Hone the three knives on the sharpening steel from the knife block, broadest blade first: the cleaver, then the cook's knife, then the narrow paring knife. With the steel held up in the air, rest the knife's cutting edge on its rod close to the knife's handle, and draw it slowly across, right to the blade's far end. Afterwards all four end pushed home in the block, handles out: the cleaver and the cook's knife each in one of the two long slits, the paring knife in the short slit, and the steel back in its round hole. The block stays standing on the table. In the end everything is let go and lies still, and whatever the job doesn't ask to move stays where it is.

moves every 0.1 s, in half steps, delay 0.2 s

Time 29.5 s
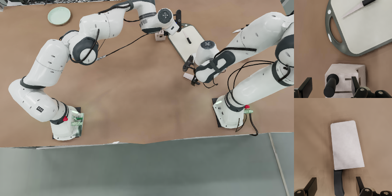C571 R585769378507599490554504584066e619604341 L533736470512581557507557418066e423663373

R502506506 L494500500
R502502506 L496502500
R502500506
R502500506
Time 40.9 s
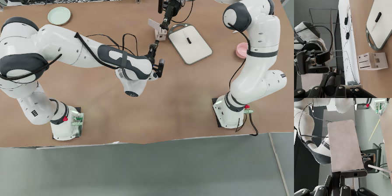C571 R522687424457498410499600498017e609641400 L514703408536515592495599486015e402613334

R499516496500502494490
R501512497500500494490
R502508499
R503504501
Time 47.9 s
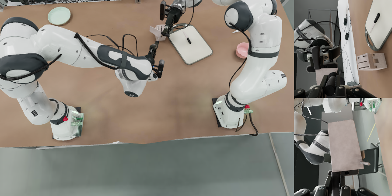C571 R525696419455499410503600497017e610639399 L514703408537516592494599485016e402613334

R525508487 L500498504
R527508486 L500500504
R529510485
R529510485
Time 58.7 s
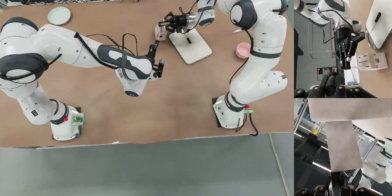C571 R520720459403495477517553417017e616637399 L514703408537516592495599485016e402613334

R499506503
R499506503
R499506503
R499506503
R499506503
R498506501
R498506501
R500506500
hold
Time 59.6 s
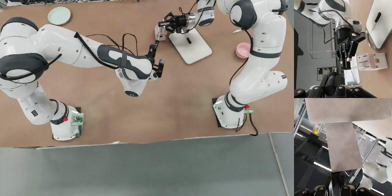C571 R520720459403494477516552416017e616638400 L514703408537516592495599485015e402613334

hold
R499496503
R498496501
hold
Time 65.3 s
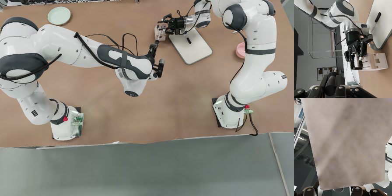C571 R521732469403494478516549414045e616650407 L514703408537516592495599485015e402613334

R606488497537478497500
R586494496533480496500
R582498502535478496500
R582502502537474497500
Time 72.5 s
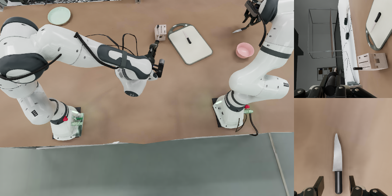C571 R689758493488599495463500593045e649638399 L514703408537516592494599485015e402613334

R504500505
R503500503
R503500503
R501500504
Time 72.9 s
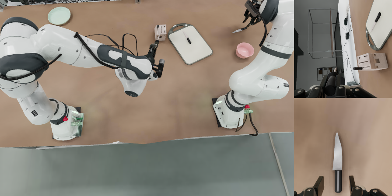C571 R690758493489599495462500592045e650638399 L514703408537516592494599485015e402613334

R501500504
hold
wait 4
R503514501500502500521
R507526502500504500521
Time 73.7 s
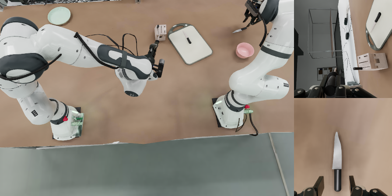C571 R690758493489599495462500592045e650638399 L514703408537516592494599485015e402613334

R510540503500506500518
R510548505500506500509
R509546507503508501500
R506542511503508501500
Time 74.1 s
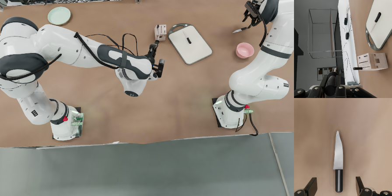C571 R691761492489599494462501593067e650639399 L514703408537516592494599485015e402613334

R502536512503506501500
R500530513503506501500
R499528513503506501500
R499520513503506501500
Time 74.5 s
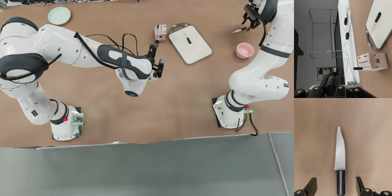C571 R692766492489599494463501593067e651641401 L514703408537516592494599485015e402613334

R498520511503506501500
R498522511503506501500
R498520511503506501500
R498518511503506501500
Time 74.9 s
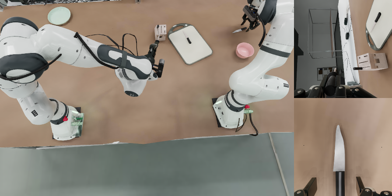C571 R692768492489599494463502593067e651643402 L514703408537516592494599485015e402613334

R498512511503506501500
R498510511503506503500
R498508511503506503500
R498506511503506503500
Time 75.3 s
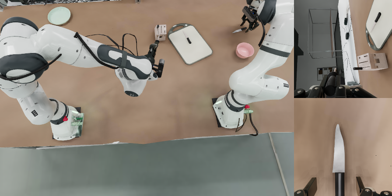C571 R692770492489599494463502593067e652644402 L514703408537516592494599485015e402613334

R497506510503506501500
R498506507
R497504503
hold
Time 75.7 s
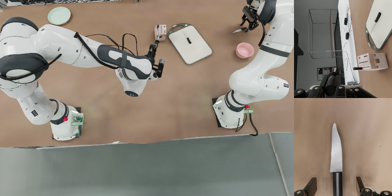C571 R692770493488599495465500594067e652644402 L514703408537516592494599485015e402613334

hold
hold
hold
R499498498500500500460
R499498498500500500460
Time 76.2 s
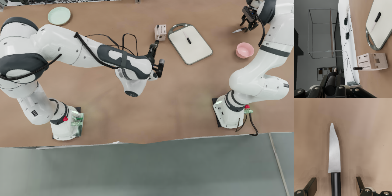C571 R692771494488599496466500594067e652645403 L514703408537516592494599485015e402613334

R499498498500500500460
R499498498500500500460
R499498498500500500460
R499498498500500500466
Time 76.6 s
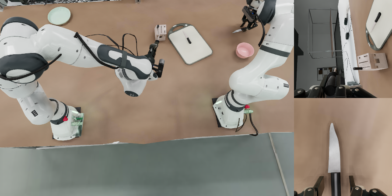C571 R692771494488599496466500594035e652645403 L514703408537516592494599485015e402613334

R499498498500500500475
R499498498500500500484
R499498498500500500486
R499498498500500500486
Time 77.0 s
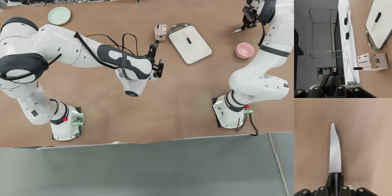C571 R692771494488599496466500594015e652644403 L514703408537516592494599485015e402613334

R499498498500500500486
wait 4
R499482498 L504500494503502508490
R499466498499500498490 L509502490507506514490
R491440493495506491490 L517504481512512527490
R484418485491514486490 L525506474518516536490
R465412468484522478490 L531506469519520540490
R449412455480526473490 L535506468520520542490
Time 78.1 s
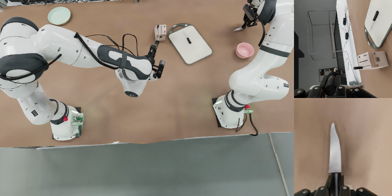C571 R691765495490599497469500595015e649642401 L514703407538516591485598489015e402613334

R453432453483522476490 L530506472517518534490
R448442447482524475490 L533508473517518534490
R448448440480528473490 L535512472517520534490
R462458442480526475490 L532512476514518531490
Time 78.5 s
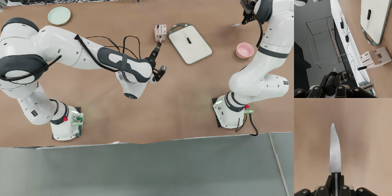C571 R683754493500600492481508598015e641635398 L517703404541515590468595499015e402613333

R454454444481526473490 L533514475514518533490
R450452444481528471490 L535514472515518535490
R459456447484524474490 L533512475514516531490
R453454447483526472490 L535512474516518532490
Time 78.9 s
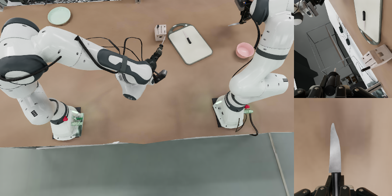C571 R675748488510598483496518598015e634630396 L519704401545516588455589507015e402613333

R450452444483528470490 L539512473518520536490
R461458451483524472490 L536512476514518533490
R454456451483526470490 L538512475514518533490
R452456450482528468490 L542510474517518534490
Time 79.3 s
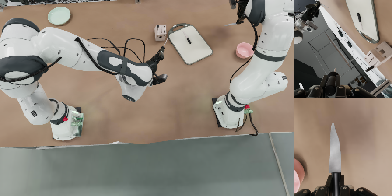C571 R665742482518595474511524596015e627628393 L522705397549517586443580517015e402613333

R463460456483524472490 L541508479515516531490
R458456460485526469490 L539508479512516527490
R454452462484528468490 L538510482512514526490
R465456468485524469490 L535510485509512520490
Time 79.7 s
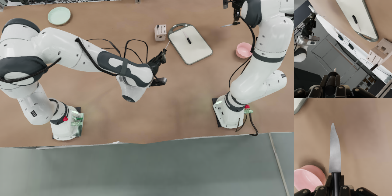C571 R655738475524590464526529592015e622627392 L524705395551518584434571525015e402613332

R459454470484526468490 L530508489507510514490
R455454470483528466490 L529510492503508509490
R466462476486524467490 L528510494503508508490
R460466478485524465490 L526508495502506506490
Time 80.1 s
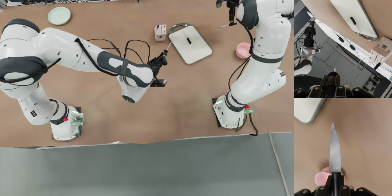C571 R645732469528584454542532585015e618628391 L525705393552519583430565529015e403613332

R455466476482526464490 L526508497502506506490
R463470481484524468490 L523508498
R456468480483526466490 L517508500
R447468479483528466490 L510508503
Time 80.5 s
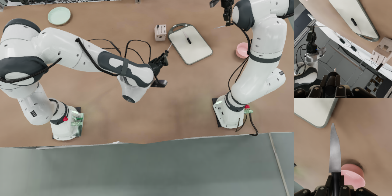C571 R636727463532577444556532576015e613630392 L527705392554520582429564531015e403613333

R453472483486526469490 L503504503
R444472482486528469490
R439470478484530468490 L498498501
R448474481485526471490 L496496500
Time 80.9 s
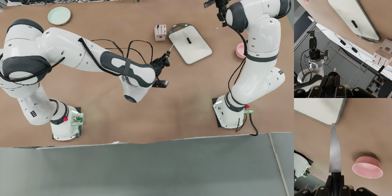C571 R628723458534568435569529567015e609634395 L529707393554520582429563531015e405614333

R442474481485528469490 L496496500
R437472479486530467490 L496496500
R447476483487526471490 L496496500
R442474481486526469490 L496496500
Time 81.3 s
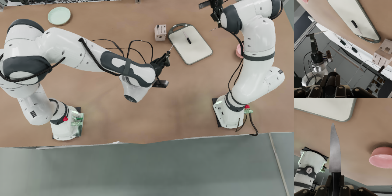C571 R618718452532559426581524554015e606639397 L529707393554520582429563531015e405614333

R437472479486528467490 L496496500
R444476482486526469490 L496496500
R439474480486528467490 L496496500
R436474477485528465490 L496496500
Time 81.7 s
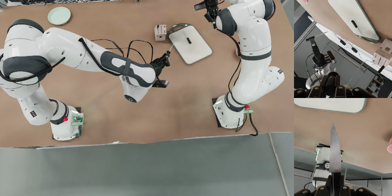C571 R608714447528550418589517541015e604644400 L529707393554520582429563531015e405614333

R446478481486526469490 L496498500
R441476479486526469490 L496498500
R436474477486528467490 L496500500
R446476480486524469490 L495502498
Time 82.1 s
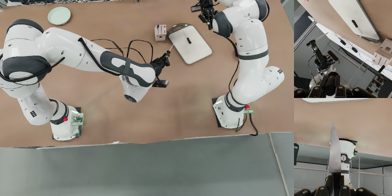C571 R599711442522541411596509528015e602649402 L529706393554520582429563532015e404614333

R442476476486524467490 L496502500
R437476472485526465490
R446478475486522469490
R443478472484524468490
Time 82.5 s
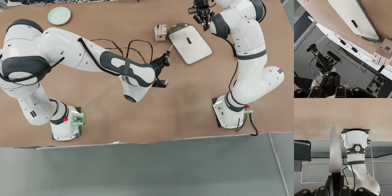C571 R588707437514532406599498514015e601652403 L528706393554520582429563532015e404614333

R440476469483526466490
R447478472485524469490
R445478467484526468490
R441474460481528466490
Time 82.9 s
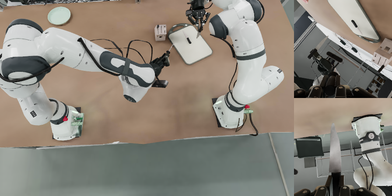C571 R578704433505525403599487502015e599653403 L528706393554520582429563532015e404614333

R448474462483524470490
R443470455482526468490
R437466451481528466490
R446468456485526469490
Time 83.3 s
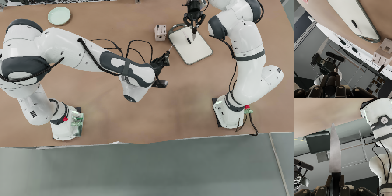C571 R568702428496517402596475492015e597651401 L528706393554520582429563532015e404614333

R440470454485528469490
R435472451486532467490
R443476455487528471490
R439476450485530469490
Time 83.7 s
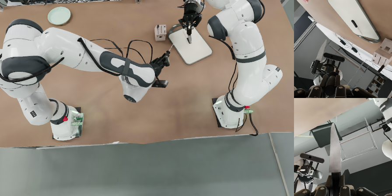C571 R558698423486511402591462483015e595646397 L528706393554520582429563532015e404614333

R438478446484532468490
R443482450485528469490
R450488450486526473490
R456494455489522476490
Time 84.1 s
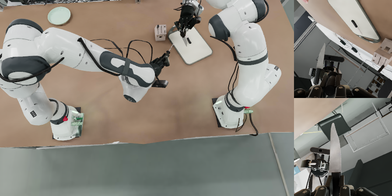C571 R548696417474507404583450474015e593640391 L528706393554520582429563532015e404614333

R461498459491520480490
R468500465491516482490
R479498472493512486490
R484502478493510488490
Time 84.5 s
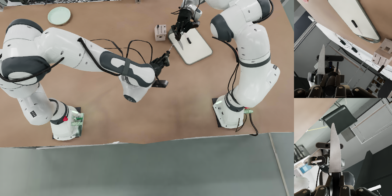C571 R541696411466505406576443469015e593635386 L528706393554520582429563531015e404614333

R487504483496508489490
R489506487497506491490
R489506487497504491490
R487506488497504491490
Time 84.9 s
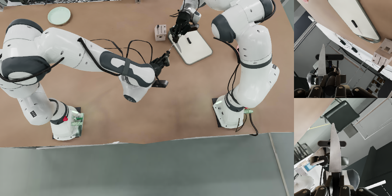C571 R539697409463504407574440468015e592633384 L528706393554520582429563531015e404614333

R487506488497502492490
R490504491499502492490
R495502493499502492490
R499498496499502492490
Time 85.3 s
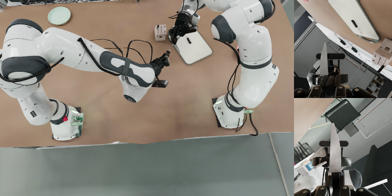C571 R537698407463504407573439468015e592632383 L528706393554520582429563531015e404614333

R501496497498502494490
R501496497498502494490
R501496497498502494490
hold
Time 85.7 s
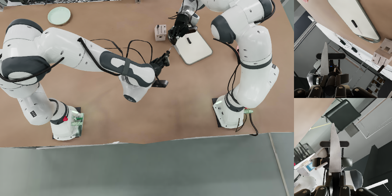C571 R537699407462505407572439468015e592632383 L528706393554520582429563531015e404614333

hold
hold
hold
hold
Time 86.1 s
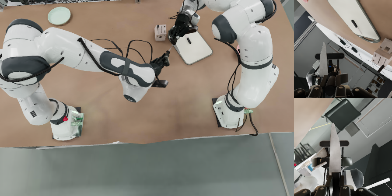C571 R537698407461505408571437467015e592631383 L528706393554520582429563531015e404614333

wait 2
R498506501
R497508503
R493512505
R491514505
R492516507
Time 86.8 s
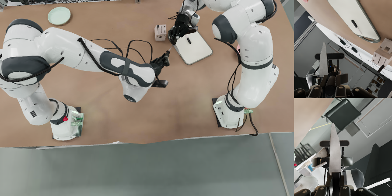C571 R536698407461505408570437467015e592631382 L528706393554520582429563531016e404614333

R492516507
R495514508
R495514510
R498512511
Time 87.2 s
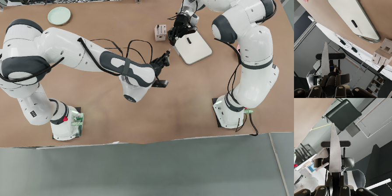C571 R535699406462505408570437467015e592631382 L528706393554520582429563531016e404614333

R498510511
R498510511
R498510511
R498508511
R500506511
R501502508
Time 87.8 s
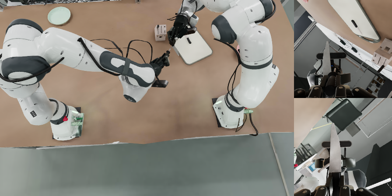C571 R535700407461505408570437467015e591632383 L528706393554520582429563531016e404614333

R501498504
R503496501
R502496499 L503500497
R501496497 L503500497
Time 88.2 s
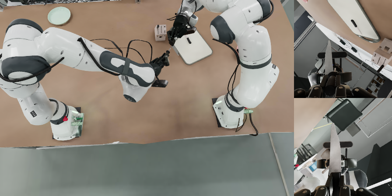C571 R535701408461505408570437467015e591633384 L528706393554520582429563531016e404614333

R501498497 L503500497
hold
hold
hold
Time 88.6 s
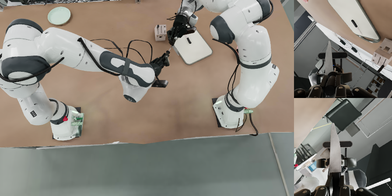C571 R535701408462505408571437468015e591633384 L528706393554520582429563531015e404614333

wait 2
R498500501
R496500501
R492502503
R491500505
R488500507
R486496509
R484494510
R483492511
R483490511
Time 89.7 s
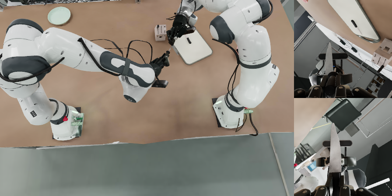C571 R534700408462504408571438468015e591634384 L528707393554520582429563531015e404614333

R483490511
R483490511
R483490511
R483490513
